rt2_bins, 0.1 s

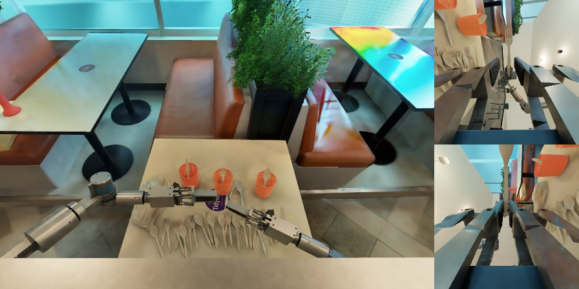R 364 -49 245, 45 89 7, 4 6 -100, 9. L 402 15 247, 7 -99 -8, -2 -9 100, 29. Base. Camera 51 0 916, 66 0 -75, 0 -100 0

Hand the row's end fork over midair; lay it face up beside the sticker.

0 129 128 129 128 128 128 255 128 128 128 128 128 128 174 128 128 128
